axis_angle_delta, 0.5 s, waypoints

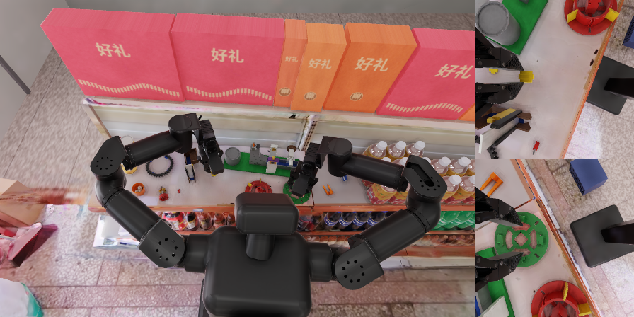R 358 -181 31, -1 1 -100, 37 93 0, 48. L 407 190 62, 0 0 -100, -40 92 0, 21. Camera -167 46 1088, 53 3 -85, 8 -100 1

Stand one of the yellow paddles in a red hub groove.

right position: 0.0 0.0 0.0; gripper: 4.9
left position: -5.7 -8.4 -0.6; rotation: -0.79 0.47 0.38 30.5; gripper: 1.1
